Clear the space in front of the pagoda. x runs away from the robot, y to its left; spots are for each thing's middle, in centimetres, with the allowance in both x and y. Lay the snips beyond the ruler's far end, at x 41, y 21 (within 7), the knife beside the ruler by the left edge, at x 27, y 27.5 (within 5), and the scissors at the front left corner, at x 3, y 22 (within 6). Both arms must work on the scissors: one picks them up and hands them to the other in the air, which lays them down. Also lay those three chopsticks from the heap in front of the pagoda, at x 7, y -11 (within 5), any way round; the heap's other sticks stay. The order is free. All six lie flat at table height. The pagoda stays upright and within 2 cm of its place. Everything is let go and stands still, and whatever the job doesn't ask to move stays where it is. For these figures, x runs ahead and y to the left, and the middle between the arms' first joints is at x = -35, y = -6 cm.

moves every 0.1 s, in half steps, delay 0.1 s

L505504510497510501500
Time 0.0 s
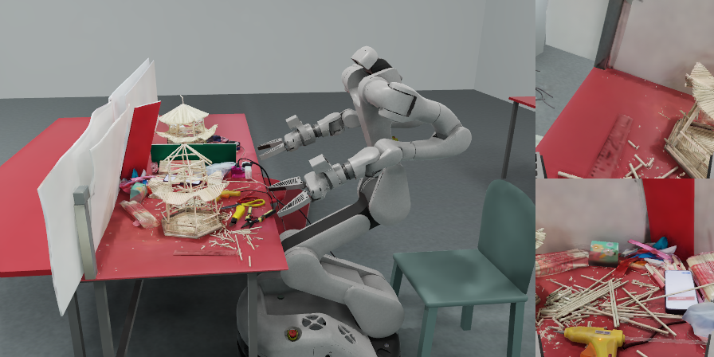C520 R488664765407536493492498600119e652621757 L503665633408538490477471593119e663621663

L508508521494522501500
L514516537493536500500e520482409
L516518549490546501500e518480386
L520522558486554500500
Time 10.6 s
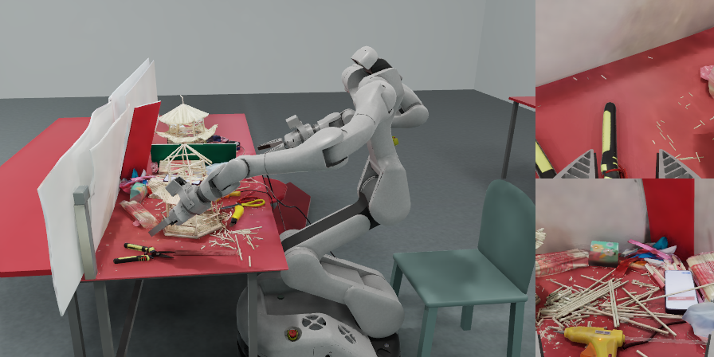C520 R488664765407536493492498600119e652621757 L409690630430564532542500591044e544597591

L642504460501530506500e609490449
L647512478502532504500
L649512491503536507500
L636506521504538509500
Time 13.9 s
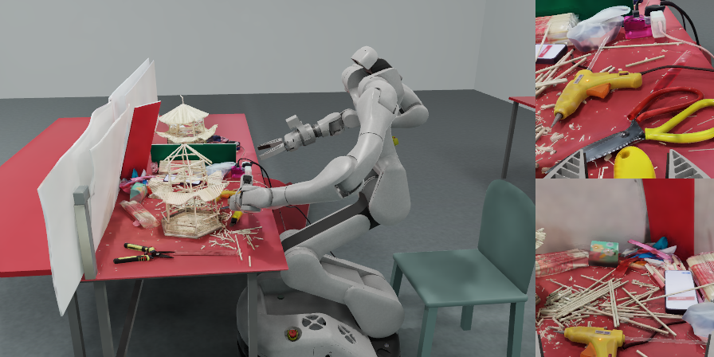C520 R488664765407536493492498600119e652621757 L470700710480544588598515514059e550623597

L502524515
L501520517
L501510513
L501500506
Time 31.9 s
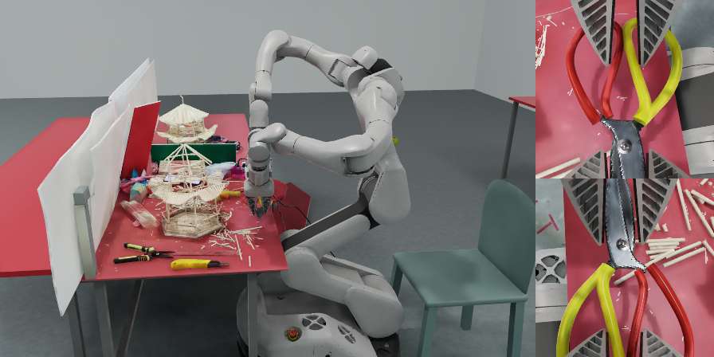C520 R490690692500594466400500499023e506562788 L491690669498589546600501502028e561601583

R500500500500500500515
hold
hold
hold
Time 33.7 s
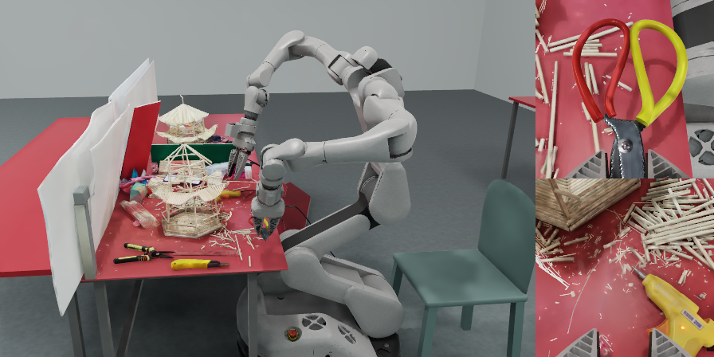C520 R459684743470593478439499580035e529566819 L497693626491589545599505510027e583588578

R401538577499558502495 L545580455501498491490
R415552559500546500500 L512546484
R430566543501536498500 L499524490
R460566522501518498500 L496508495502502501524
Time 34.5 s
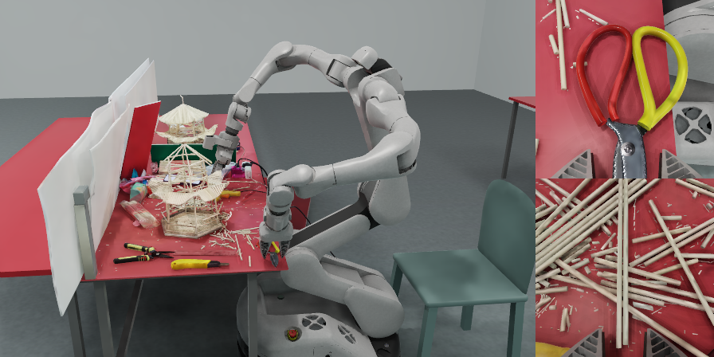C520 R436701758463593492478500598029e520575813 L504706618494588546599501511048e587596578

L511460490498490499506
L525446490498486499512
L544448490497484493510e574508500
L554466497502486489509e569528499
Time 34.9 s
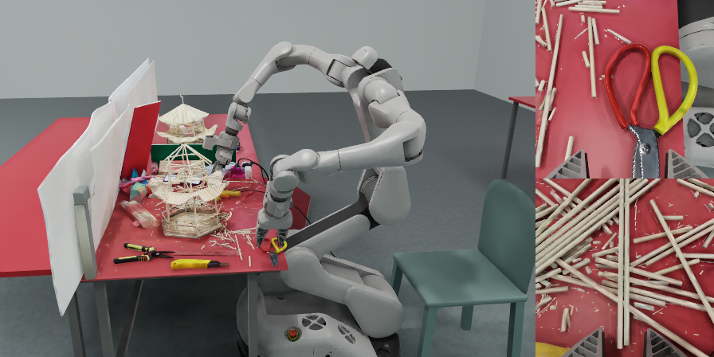C520 R436701758463593492478500598029e520576812 L501693615487589544598505518059e591590578

L543482504504488493505
L519492500500494496500
L511502502
L504502500
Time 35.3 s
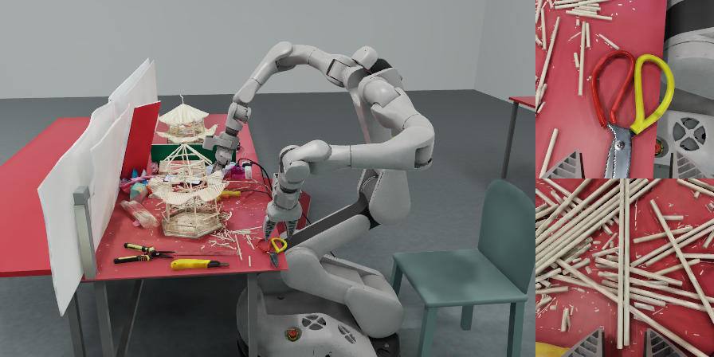C520 R436701758463593492478500598029e520576812 L507689615488589544597501524064e600593578

hold
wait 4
R497510498
R492518495500502500500
R493522496
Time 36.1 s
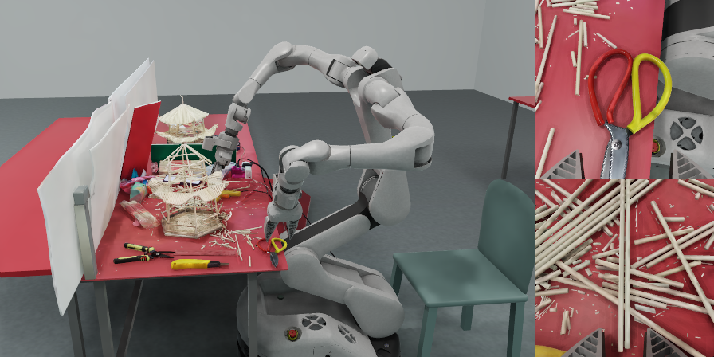C520 R435702758463592492478500598029e519576812 L508689615488589544597500524064e600593578

R497522498
R497522498
R495522497
R498514499
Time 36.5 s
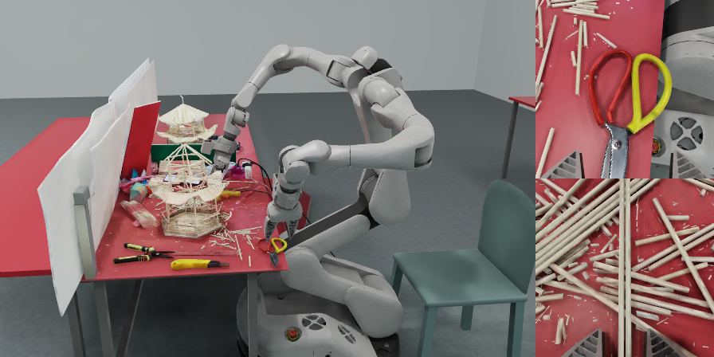C520 R434706757463592492478500598029e518578810 L508689615488589544597500524064e600593578

R502506501
R502500501500500500472
R502500501500500500472
R500500500500500500493
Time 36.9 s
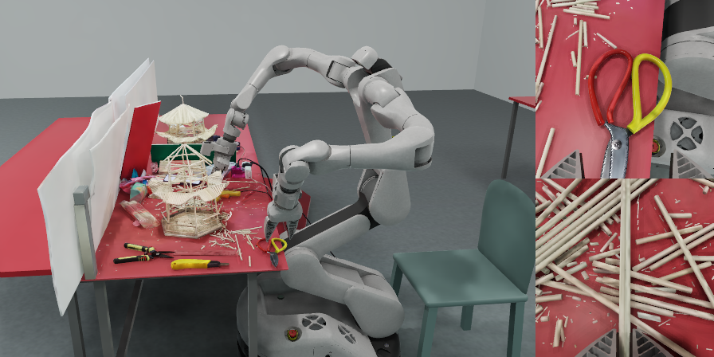C520 R433707757463592492479500598007e517579810 L508689615488589544597500524064e600593578

R502500501500500500494
R502500501500500500494
R500500500500500500494
R504470500
R511442502
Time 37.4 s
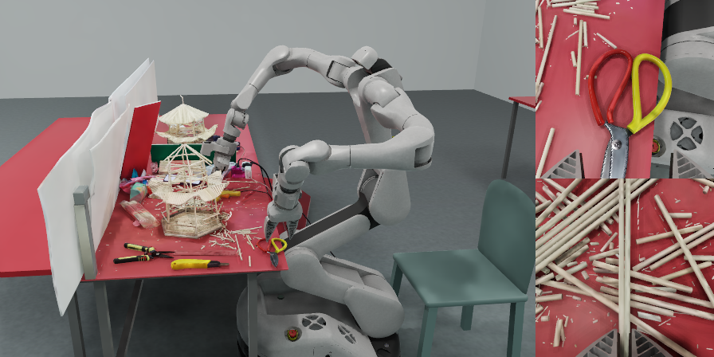C520 R433706757463592492478500598007e518578810 L508689615488589544597500524064e600593578

R518436505
R523442508
R517468506
R506488502
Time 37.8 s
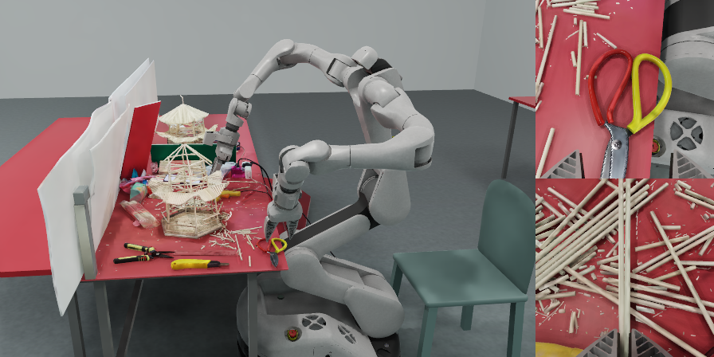C520 R436695757462592492478500598006e521573813 L508689615488589544597500524064e600593578

R505500503
R507502504
R505502503
R506502502
R504502500
R503500502
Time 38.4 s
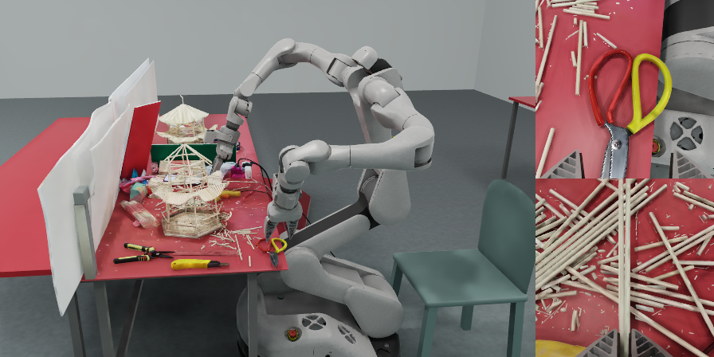C520 R437694758462592492479500598007e522573814 L508689615488589544597500524064e600593578

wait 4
R524500492500496500495
R547500482500492500495
R572496470500486500495
R591492461499480502495
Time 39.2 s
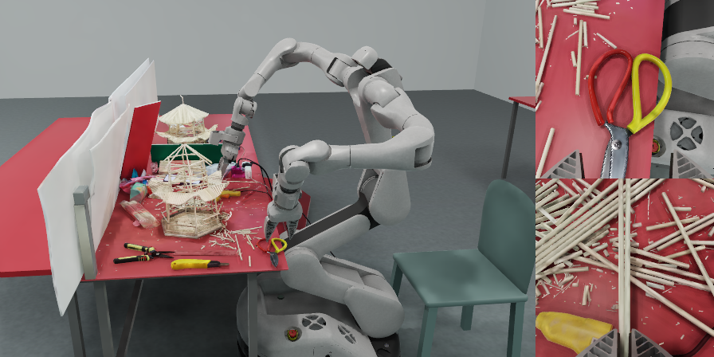C520 R445695756464593491474500597006e525573816 L508689615488589544597500524064e600593578

R606490454498478503495
R609490449498478503495
R609492441497474501495
R605496439497470501495
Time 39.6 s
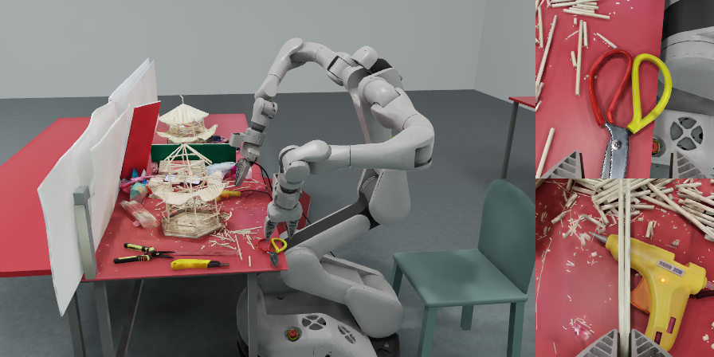C520 R468695747466593485458499591006e533573822 L508689615488589544597500524064e600593578

R599504430500460500495
R597512419501454498495
R583528418501452498495e451504469
R569538418502452497495e436508455
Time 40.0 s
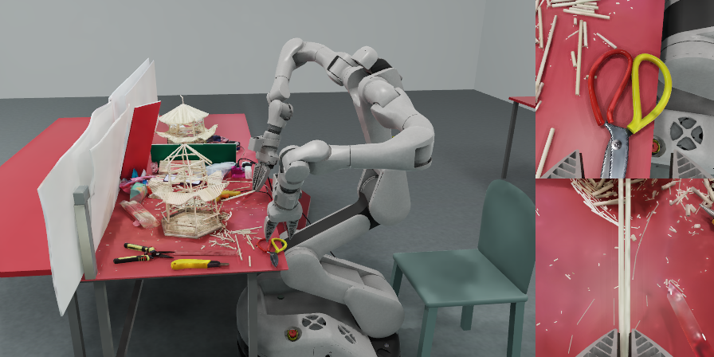C520 R487696733471593476435499576006e532574822 L508689615488589544597500524064e600593578

R550550444502470497495
R531556470502488497495
R510540480
R500528486
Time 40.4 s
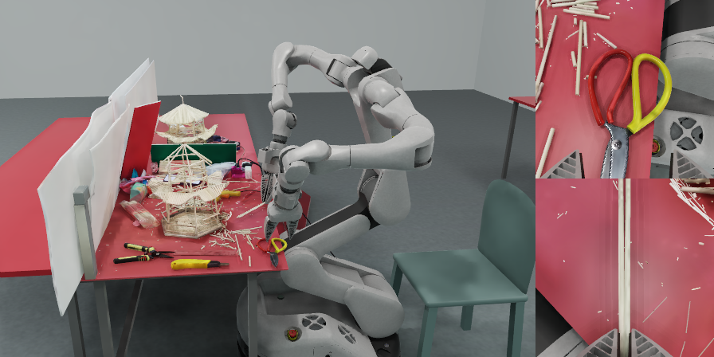C520 R496705723478594473422500563006e523576815 L508689615488589544597500524064e600593578

R495512490499498502517
R495504492499500502517
R494500494499500502513
R494498494
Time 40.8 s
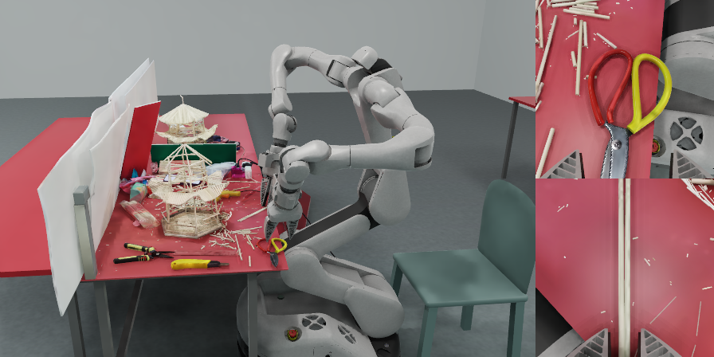C520 R496708722478594474422500562021e521578813 L508689615488589544597500524064e600593578

R494498494
R494498494
R496498495
R498498496
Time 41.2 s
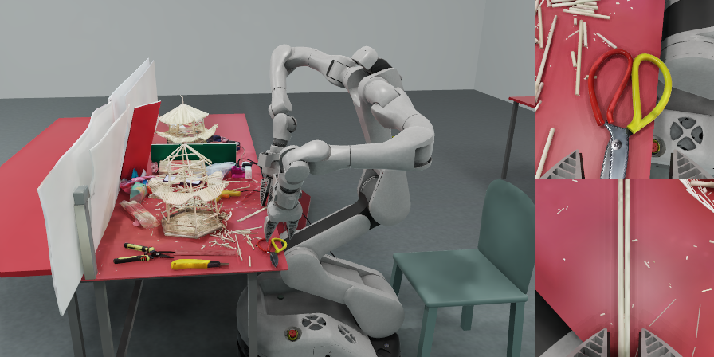C520 R496708722478594473422499562021e521578813 L508689615488589544597500524064e600593578

hold
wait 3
R506476509
R514452519
R490434546500504500500
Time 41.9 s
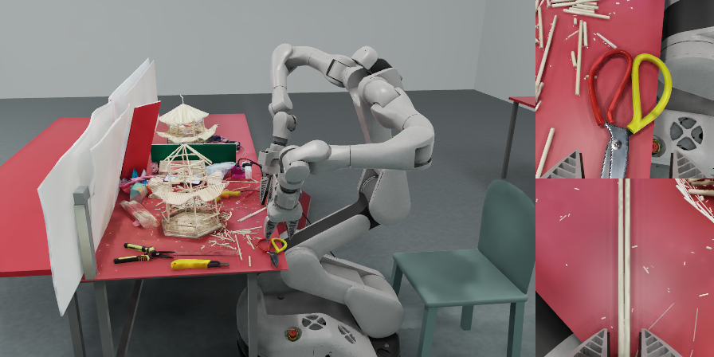C520 R496705722477593473422499562021e523577815 L508689615488589544597500524064e600593578

R459424564500506500500
R418438576499510502500
R391458582500514504500
R384470589500514504500
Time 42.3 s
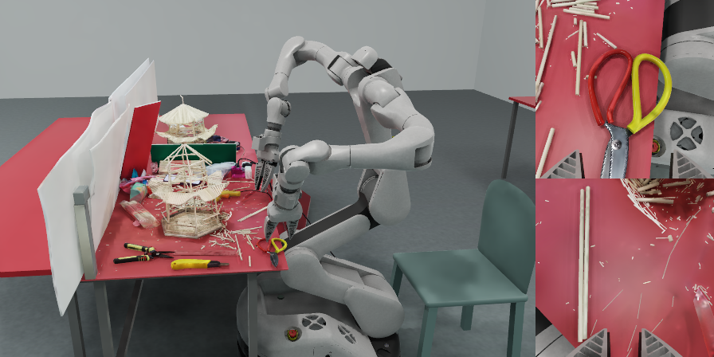C520 R487693734477593473425501566021e534572823 L508689615488589544597500524064e600593578

R390476591501514503500
R392484595502514501500
R396490595502514501500
R399496599502514501500e494508498
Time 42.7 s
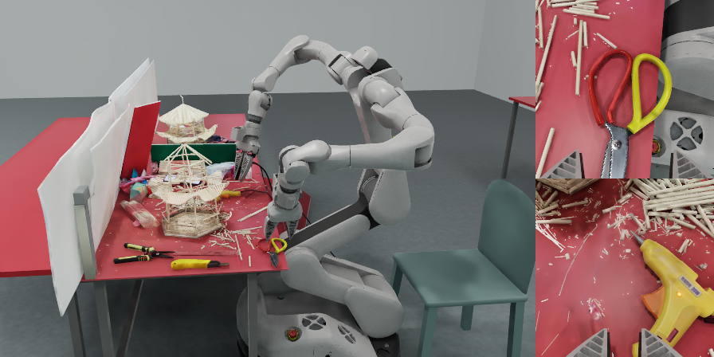C520 R464689752473593474431500573021e538571825 L508689615488589544597500524064e600593578

R401502598500512500500e485510493
R411516602501514498500
R408518600501514498500
R417534578500510500500
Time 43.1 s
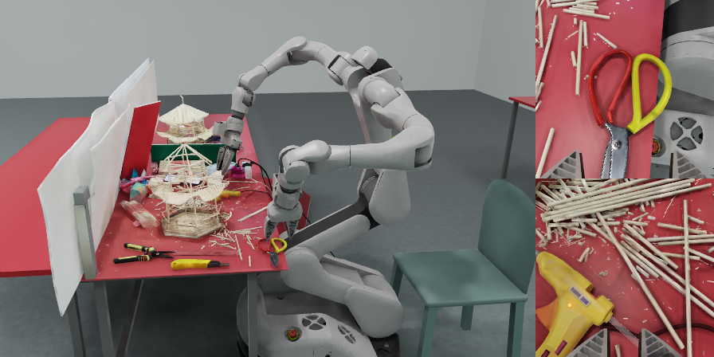C520 R444689771470593476438500579021e534573823 L508689615488589544597500524064e600593578

R432554561502508501500
R464560530
R487558506
R500534496
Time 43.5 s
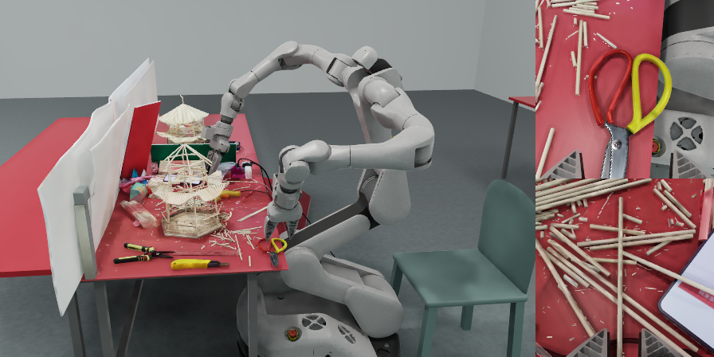C520 R431698781468592478442499581021e528576819 L508689615488589544597500524064e600593578

R504514498
hold
hold
hold
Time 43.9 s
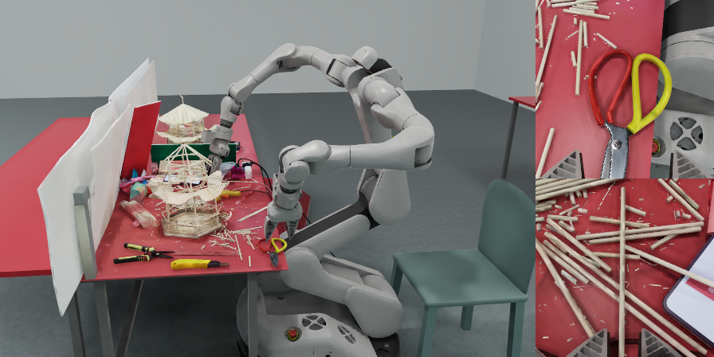C520 R432701781469593478442500581021e526578818 L508689615488589544597500524064e600593578

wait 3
R494510491
R489520484
R493524488
R496524495
R495522497
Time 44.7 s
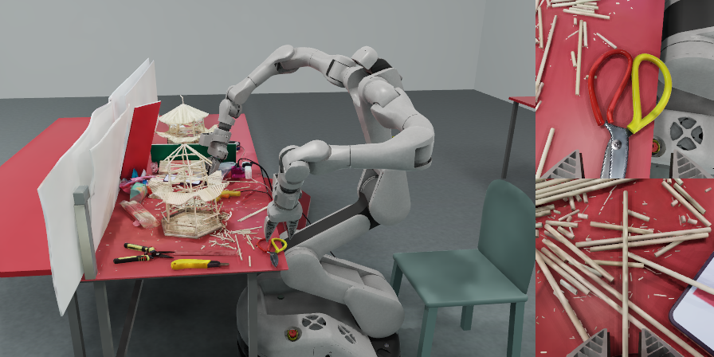C520 R430704778469592478442499581021e524580816 L508689615488589544597500524064e600593578

R496522495
R499514497
R503506499
R503500499498500499495
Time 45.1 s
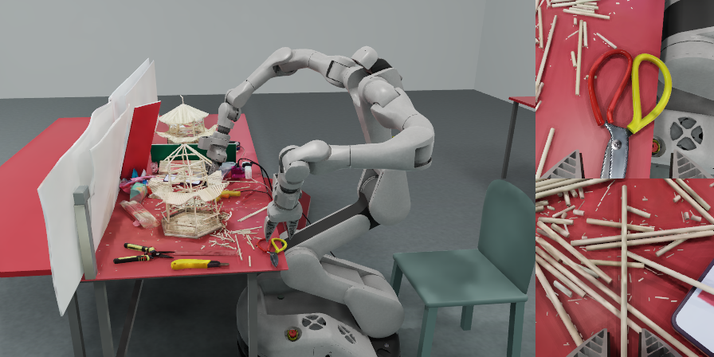C520 R429707778469593478442499581021e522581815 L508689615488589544597500524064e600593578

R501500498498500499495
R500500500500500500494
R501500498500500500494
R501500498500500500495
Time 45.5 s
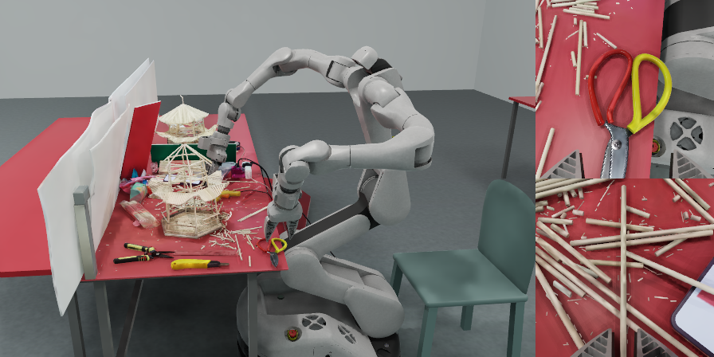C520 R429707778469593478442500581013e522581815 L508689615488589544597500524064e600593578

R501500498500500500495
R501500498500500500495
hold
hold
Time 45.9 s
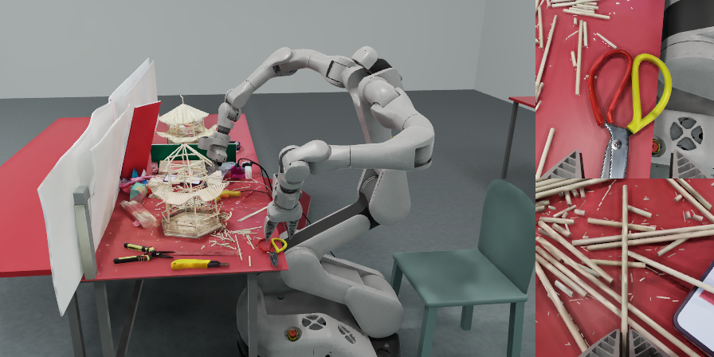C520 R429707778469593478442500581003e523581815 L508689615488589544597500524064e600593578

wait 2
R504470505
R507442507
R514436516
R519442519
R514468516
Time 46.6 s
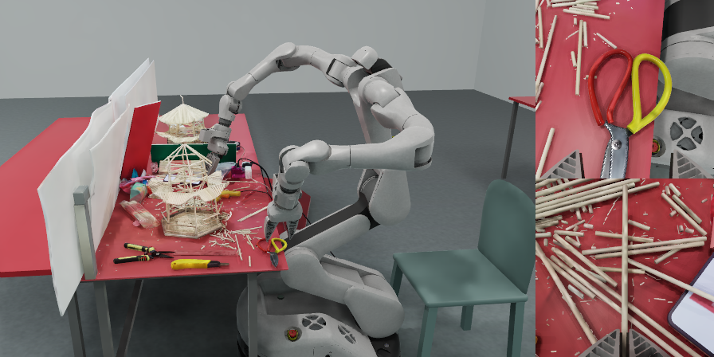C520 R431697778469592478442500581003e525577817 L508689615488589544597500524064e600593578

R505488508
R506502506
R507504507
R506504509
R506504509
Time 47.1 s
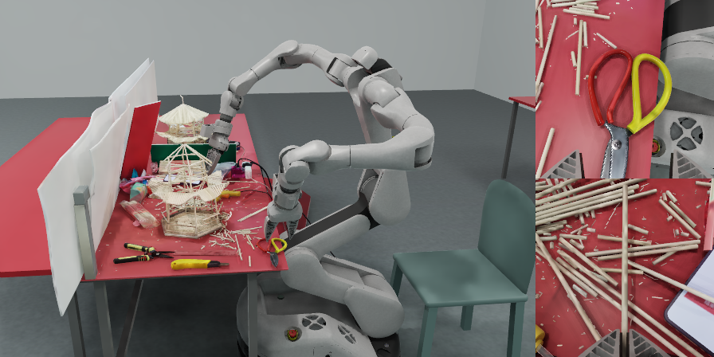C520 R431694779468592477442500581003e527575819 L508689615488589544597500524064e600593578

R503502507
hold
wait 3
R519500481500498500500
R539500461
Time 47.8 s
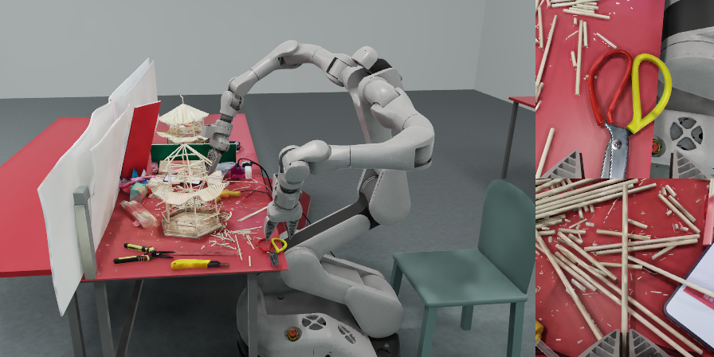C520 R432695779469592478442500581003e528575819 L508689615488589544597500524064e600593578

R570498431498494499500
R589496412498492499500
R597494401498490499500
R601492398498490499500
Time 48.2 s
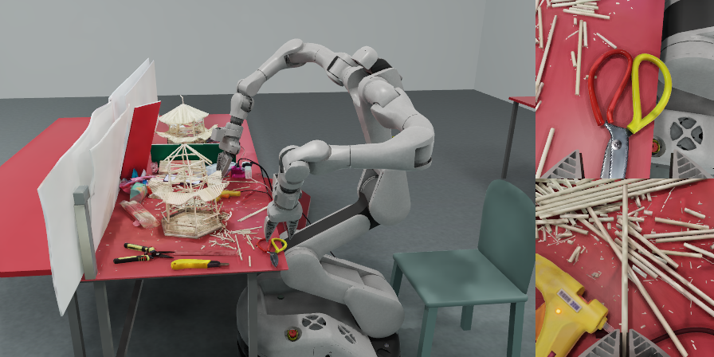C520 R447695766470593477438499579003e533574822 L508689615488589544597500524064e600593578

R601496398498490499500
R601500398500488500500
R598506394500486500500
R594510389498484499500
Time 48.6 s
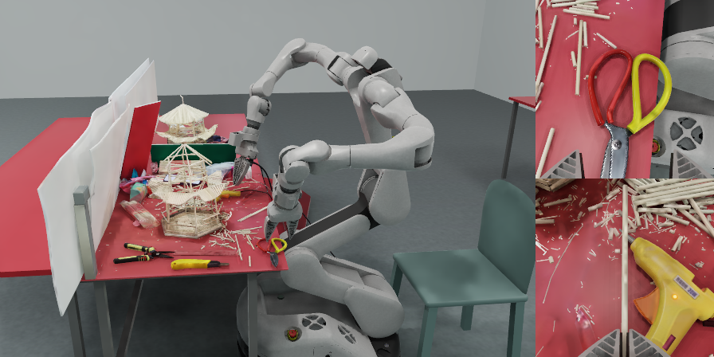C520 R467695747472593476433499574003e534574823 L508689615488589544597500524064e600593578

R589524391499480497500
R582536394500476496500
R561548423500482496500
R540556452501492498500
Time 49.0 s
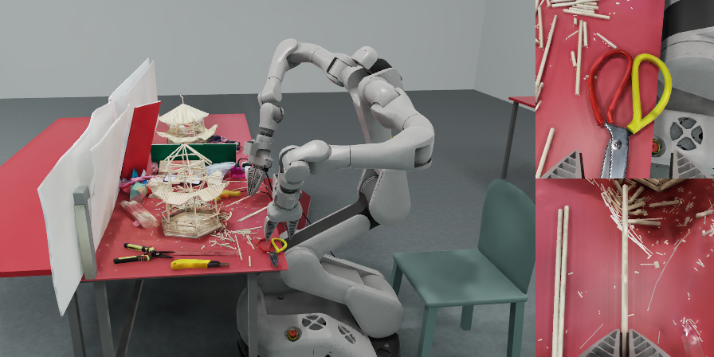C520 R482699727476593473423499564003e525574817 L508689615488589544597500524064e600593578

R520546472
R509532482
R499514490498500499520
R498504492498500499520
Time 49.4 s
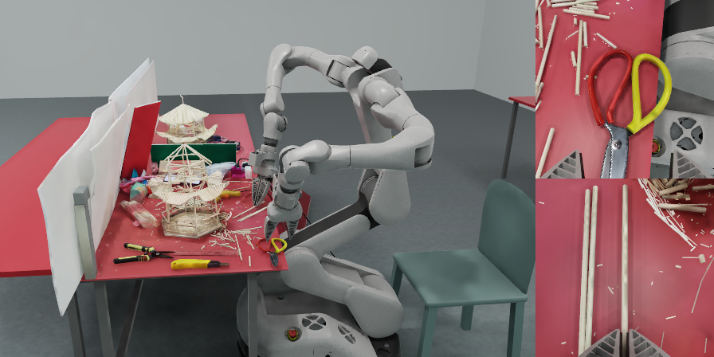C520 R487707723478594473422500562006e520578812 L508689615488589544597500524064e600593578

R497500493499500502512
R500500493
R500498493
R500498493
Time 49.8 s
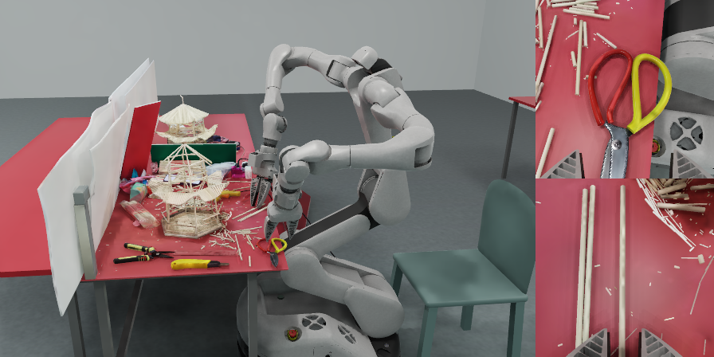C520 R486708723478594473422499563021e519578812 L508689615488589544597500524064e600593578

R500498493
R500500496
hold
hold
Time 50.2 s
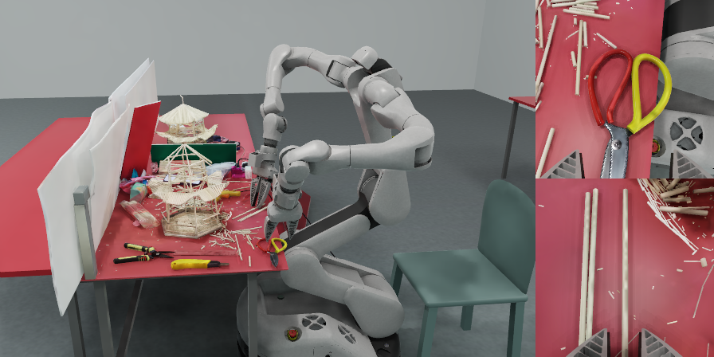C520 R486708722478594473422499562021e520578812 L508689615488589544597500524064e600593578

hold
R506480506
R510460514
R513434535501500498509
R515416547501500498509
R505414555499500502531
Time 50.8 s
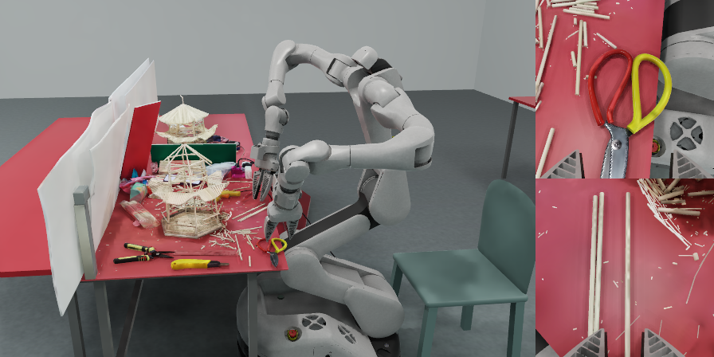C520 R489699725479594473422500562027e525574817 L508689615488589544597500524064e600593578

R497422560499502502527
R490440546501502503523
R488456530501500503513
R495480518499500502506
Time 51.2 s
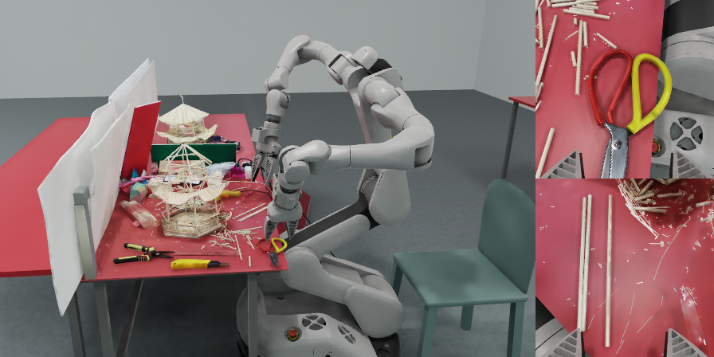C520 R490686735478594472422500562062e539571825 L508689615488589544597500524064e600593578

R499492509
R502498504
R502502504
R504502505
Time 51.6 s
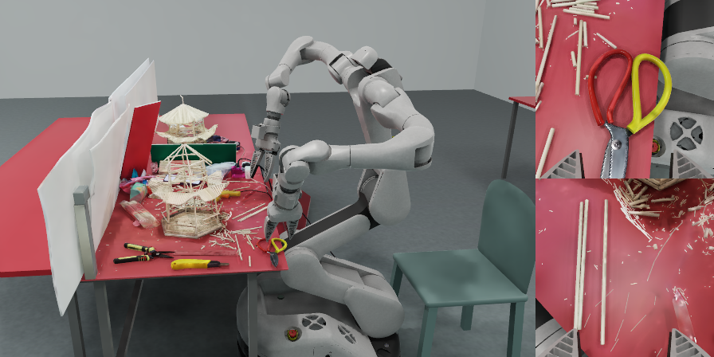C520 R489684736477593472422500563065e542572827 L508689615488589544597500524064e600593578

R504502505
R502502504
hold
hold
hold
